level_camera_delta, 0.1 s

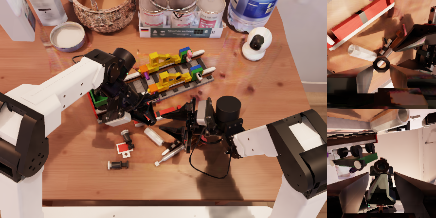R 22 696 303, -98 16 14, -16 -15 -98, 38. L -18 694 308, 60 75 -28, 77 -63 -3, 25. Camera 784, 3 90 44, 100 -3 0

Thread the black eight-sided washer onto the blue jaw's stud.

R500505499498500500501 L500500500500500500487
